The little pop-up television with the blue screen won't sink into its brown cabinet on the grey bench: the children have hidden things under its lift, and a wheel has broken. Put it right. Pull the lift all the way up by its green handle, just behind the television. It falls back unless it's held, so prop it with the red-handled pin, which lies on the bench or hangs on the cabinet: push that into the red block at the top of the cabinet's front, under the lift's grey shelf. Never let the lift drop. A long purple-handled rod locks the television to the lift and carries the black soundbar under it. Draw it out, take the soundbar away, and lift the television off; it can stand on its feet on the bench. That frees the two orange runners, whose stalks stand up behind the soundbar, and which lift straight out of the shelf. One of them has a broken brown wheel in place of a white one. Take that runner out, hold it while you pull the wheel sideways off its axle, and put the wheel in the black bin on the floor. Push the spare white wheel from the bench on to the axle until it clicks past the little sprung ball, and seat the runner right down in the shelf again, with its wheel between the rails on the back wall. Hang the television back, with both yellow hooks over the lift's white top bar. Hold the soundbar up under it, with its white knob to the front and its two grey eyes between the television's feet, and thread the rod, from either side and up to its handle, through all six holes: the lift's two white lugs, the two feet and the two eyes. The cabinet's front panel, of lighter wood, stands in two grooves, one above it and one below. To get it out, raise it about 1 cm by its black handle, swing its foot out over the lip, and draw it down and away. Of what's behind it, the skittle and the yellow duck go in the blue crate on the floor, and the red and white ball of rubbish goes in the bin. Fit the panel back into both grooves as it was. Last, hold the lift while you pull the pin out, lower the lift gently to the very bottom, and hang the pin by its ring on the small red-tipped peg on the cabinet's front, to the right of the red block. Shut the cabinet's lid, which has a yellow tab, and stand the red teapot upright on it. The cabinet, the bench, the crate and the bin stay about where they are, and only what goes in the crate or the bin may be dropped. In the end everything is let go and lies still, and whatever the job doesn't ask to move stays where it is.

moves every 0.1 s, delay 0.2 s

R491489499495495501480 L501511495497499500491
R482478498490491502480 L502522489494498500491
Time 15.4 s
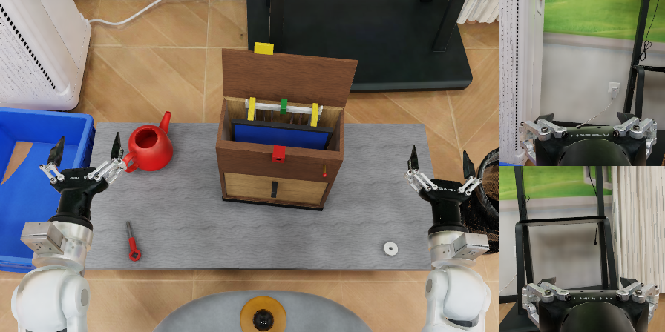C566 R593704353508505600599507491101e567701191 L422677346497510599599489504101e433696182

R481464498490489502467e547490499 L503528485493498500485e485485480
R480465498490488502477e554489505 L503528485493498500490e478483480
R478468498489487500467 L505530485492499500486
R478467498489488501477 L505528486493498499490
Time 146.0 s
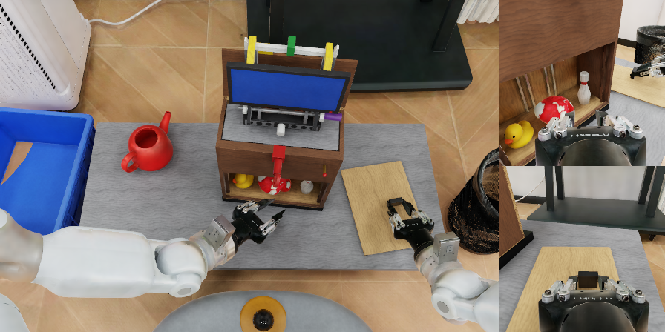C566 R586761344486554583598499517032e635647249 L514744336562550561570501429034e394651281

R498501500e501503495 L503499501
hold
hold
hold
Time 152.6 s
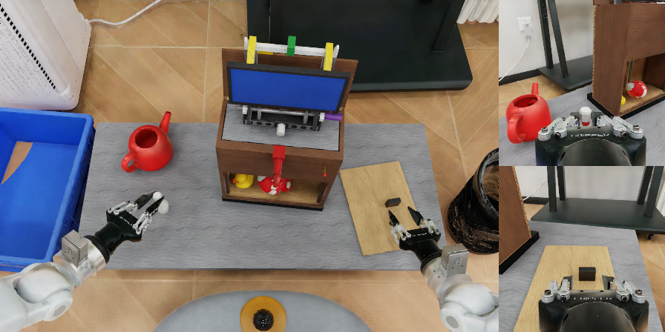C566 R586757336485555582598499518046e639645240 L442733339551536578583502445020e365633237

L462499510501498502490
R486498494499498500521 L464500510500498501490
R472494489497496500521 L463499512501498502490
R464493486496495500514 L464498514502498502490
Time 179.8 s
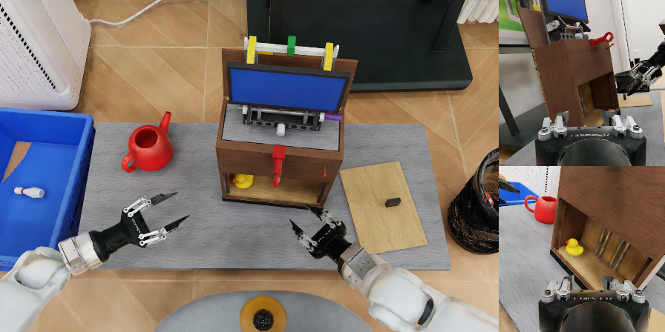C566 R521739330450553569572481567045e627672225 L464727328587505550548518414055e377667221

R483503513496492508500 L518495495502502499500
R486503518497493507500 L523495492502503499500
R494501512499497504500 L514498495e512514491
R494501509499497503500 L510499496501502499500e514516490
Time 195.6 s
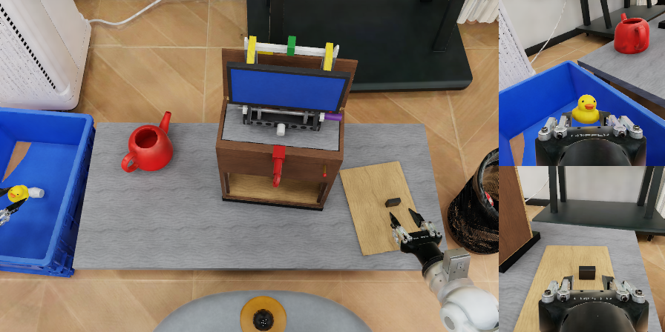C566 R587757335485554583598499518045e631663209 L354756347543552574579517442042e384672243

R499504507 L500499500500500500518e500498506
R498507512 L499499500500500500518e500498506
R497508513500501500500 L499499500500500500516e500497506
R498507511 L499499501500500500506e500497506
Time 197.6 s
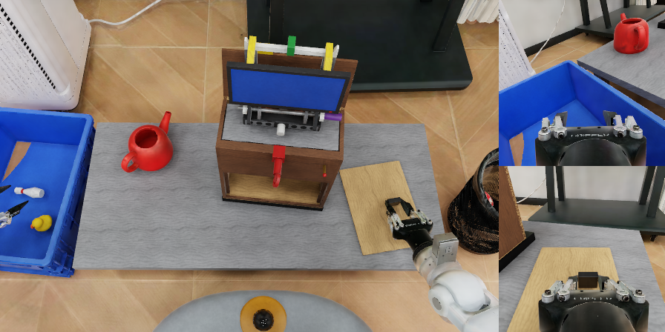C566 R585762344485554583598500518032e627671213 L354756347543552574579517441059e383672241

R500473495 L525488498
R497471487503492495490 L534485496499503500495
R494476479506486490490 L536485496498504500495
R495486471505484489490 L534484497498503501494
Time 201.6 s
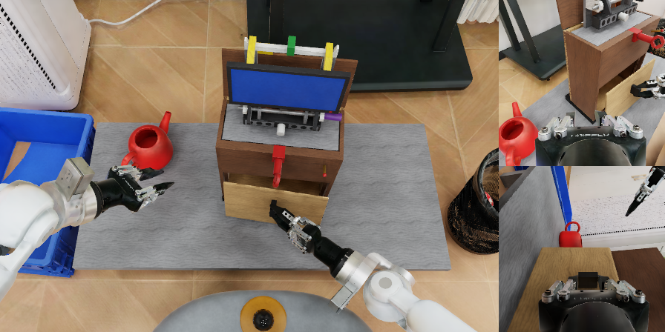C566 R508735330426507567501401512032e615685221 L456706336554567551569501427032e370653217

R499499507 L505497500
R500500507 L506497500
R499498504 L504497501e497491505
R499497501 L502498501e496490504
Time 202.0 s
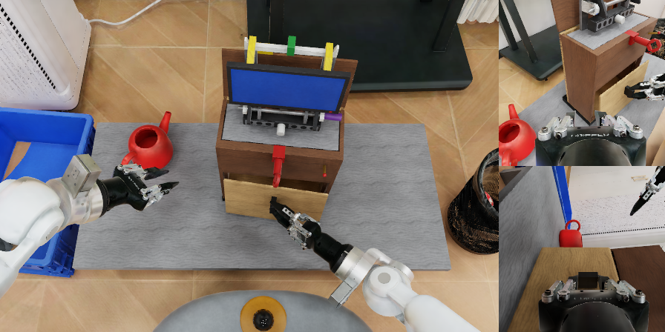C566 R508736333425506566502401511032e613686222 L458704336554567551568501427032e368649220

R499497501
R499497501
R499497501
R499498500
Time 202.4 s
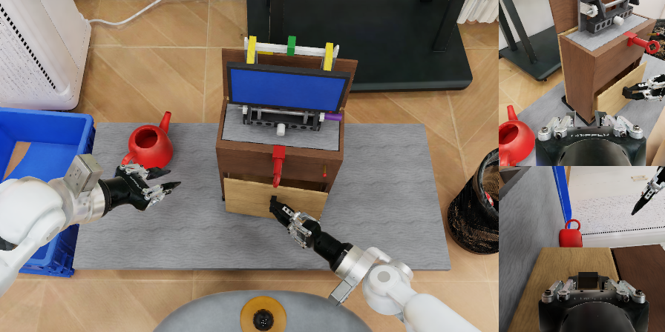C566 R508736333425506566502401511032e613687223 L459704336554567551568501427032e368648221

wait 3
R501499503
R502500506
R502500507
R503501507
R503501508
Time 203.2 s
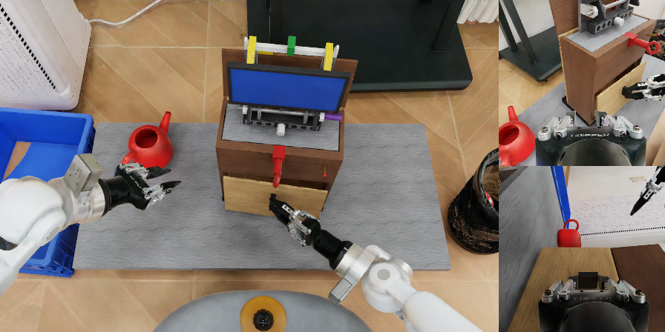C566 R508735334425505566502401510032e613687224 L459704336554567551568501427032e368648221

R503502507500501500490
R501501504
R499502502
R498501502
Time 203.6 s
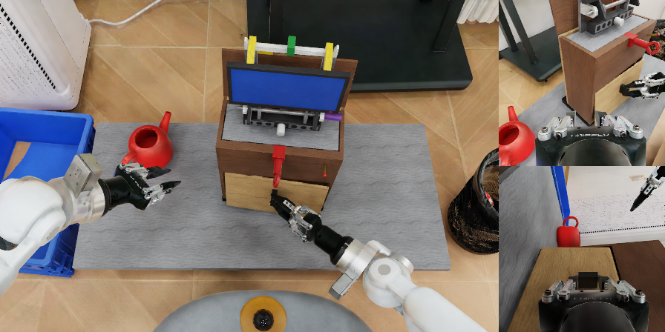C566 R508735336425505566502401510032e612687225 L459704336554567551568501427032e368648221

R498502502
R500502503500497499490
R502502505500495499490
R502502505500496499490
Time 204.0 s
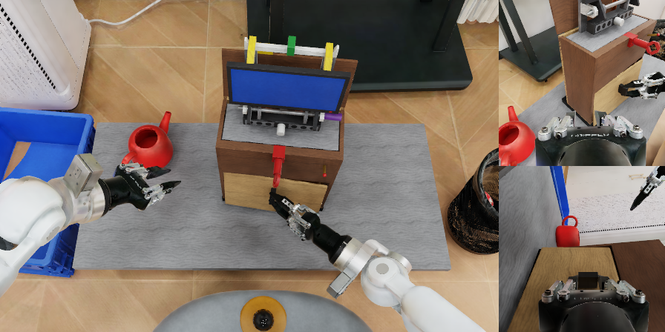C566 R508735337424505565503401510032e612688226 L459704336554567551568501427032e368648221

R502502503
R502501501
R501498500
R501495500
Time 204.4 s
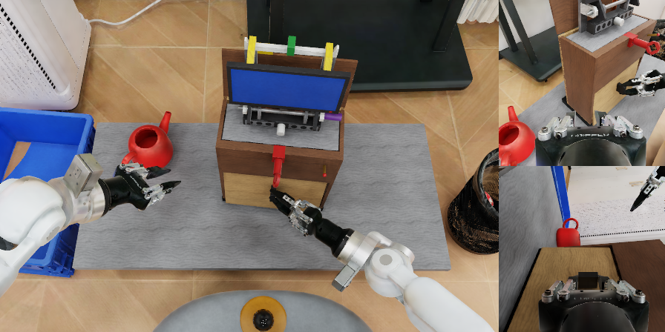C566 R508735339422505563502400510032e612687228 L459704336554567551568501427032e368648221

R501495500
R501495500
R501495500
R501495500
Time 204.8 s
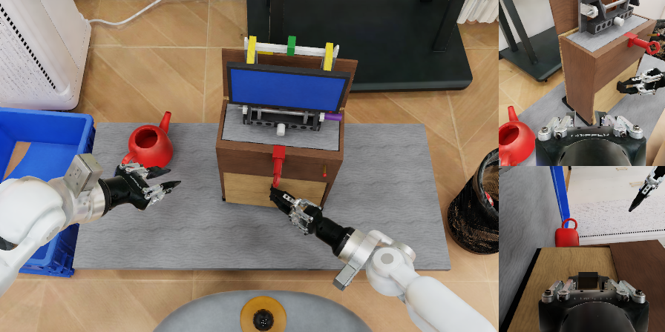C566 R508734339422505563501400510032e613687228 L459704336554567551568501427032e368648221

R501495500
R501494499
R501495499
R501495500
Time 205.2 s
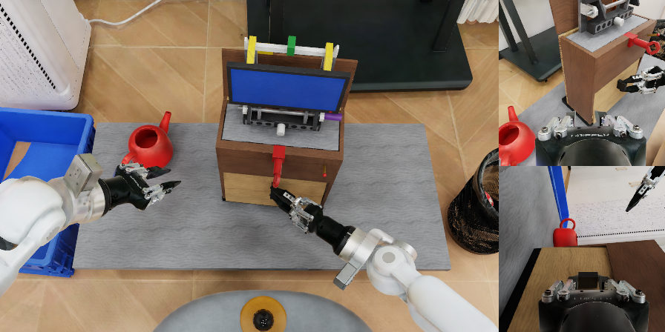C566 R508731339422505563501400510032e614686228 L459704336554567551568501427031e368648221

R502495500501500500490
R501496500
R501500500502500500490
R502501501504500499490
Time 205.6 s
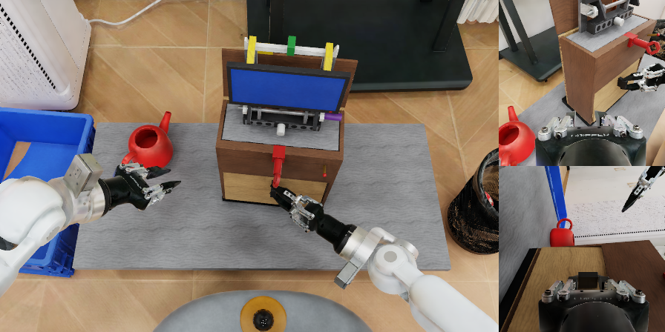C566 R508729339422504563502400509032e614686228 L459704336554567551568501427031e368648221

R501503502505500499490
R500503502505500499490
R500503502504500500490
R501503502503500500490
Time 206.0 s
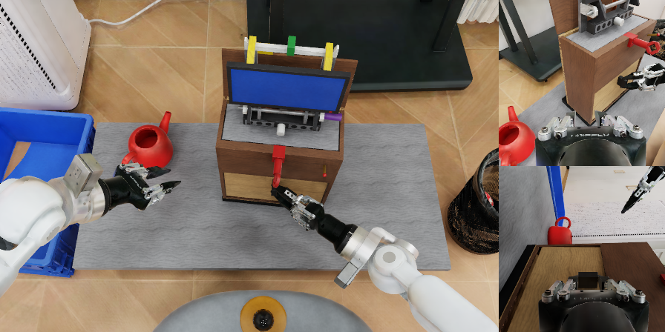C566 R508729340422500563501400501032e613686228 L459704336554567551568501427031e368648221

R501505501
R501505500
R500507500
R500507500
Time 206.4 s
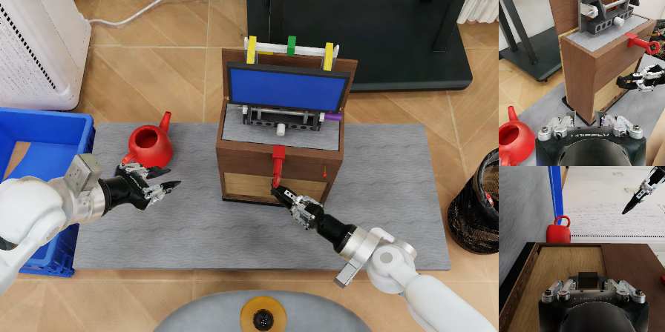C566 R509730340422499563501400499032e612687229 L459704336554567551568501427031e368648221

R501508500
R501508500
R500506500
R500503500
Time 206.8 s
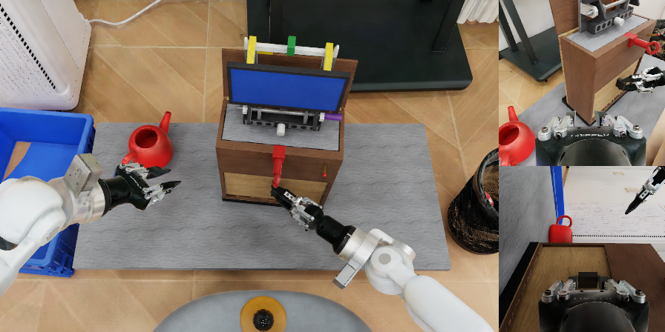C566 R509732340422498563501400499032e611688229 L459704336554567551568501427031e368648221

hold
hold
R500501499500500500514 L504486501500499501500
R501501499500500500514 L508472503501497502500
R501501500499500500512 L513461504503497503500
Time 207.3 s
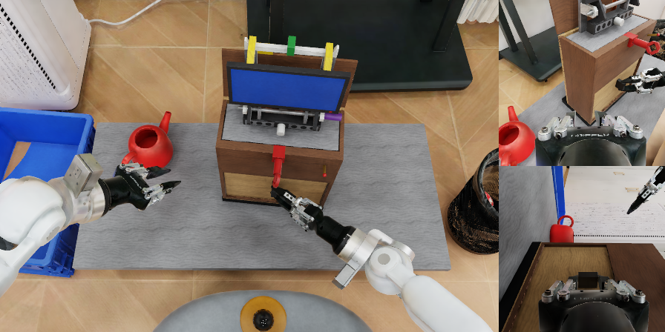C566 R509732340422498563501400499032e611688229 L458703336552568551569501428031e367645222

R501502500 L512463502503498504500e489453520
R513501491 L511464501502498504500
R524500483 L511464502502498504500
R526492481500500499489 L511464502502497505500
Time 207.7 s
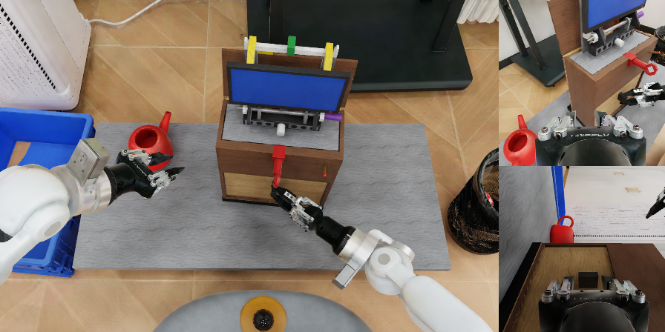C566 R510732339422498562501400499045e613686228 L463688338547568556573506432031e365634228

R519481483500500499489 L511461502502496505500e500453521
R510477489500500499488 L510455503503496506500e502445522
R505481493499500499493 L510450503503495507500e505439523
R503482495499499500492 L510447504503494507500e508435523
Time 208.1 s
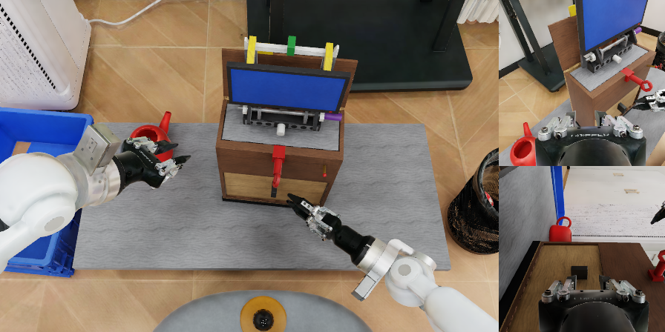C566 R518727333422500563499400499033e620680224 L467678339544568558574509434031e364621235

R503482495500499499495 L508445504503494508500e511433521
R502483496 L509447505504494507500e514438520
R501482496499499499500 L511452506504495506500e515448517
R502482497 L515462504503497504500
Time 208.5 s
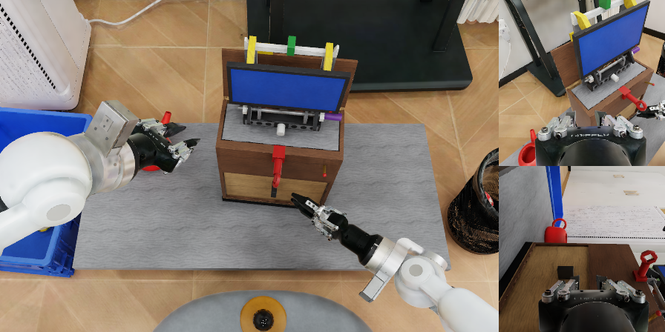C566 R519720331422501562498400499026e625675222 L472661340536569563578514440031e367604243

R502481497500499498500 L518467505502497502500
R500482497499498498500 L521467506502497501500
R500481498499498498500 L522467506502497500500e522458511
R500481499500498498500 L523469507502497500500e525456508
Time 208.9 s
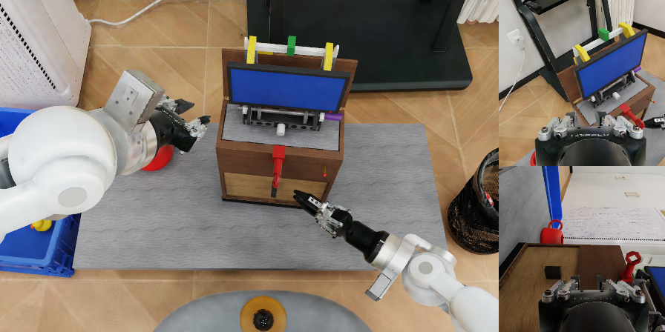C566 R519713330421504561496400501026e628670222 L479647341530569566581518444031e375587250

R500480499500498498500 L522471508502496500500
R500481500500497497500 L525476510502493498500
R499480501500497497500 L529479513502491496500
R500480502500497497500 L531487516502488495500
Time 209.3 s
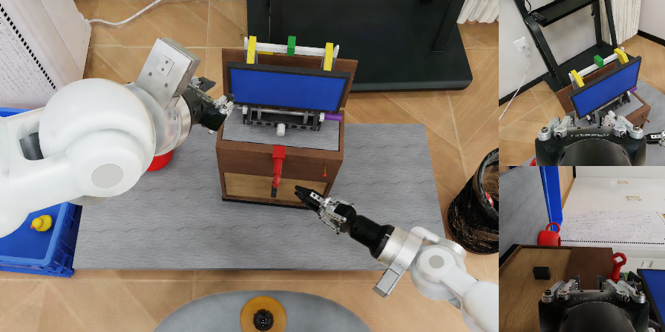C566 R519706330419507558492400501026e632665222 L488636344526567569585517451031e386572256

R499480501499497497500 L531492519503486494500e543475529
R500482502500497497500 L529501517502486494500
R499484501500497498500 L524504514501488494500
R500488501500498498500 L519505511500490495500e524507531
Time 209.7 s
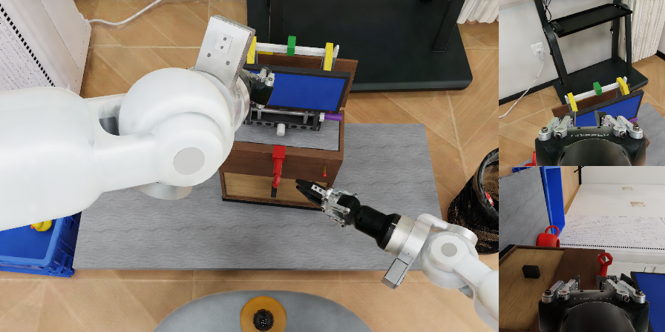C566 R519699330417511554488401502026e634660224 L500632351517562576595511470031e400563265

R500492501 L511503507500495497500e509515526
R500493501 L512505505499496497500
R500494500499499499500 L511503506500494497500
R500494500 L512503505500495498500e512514522
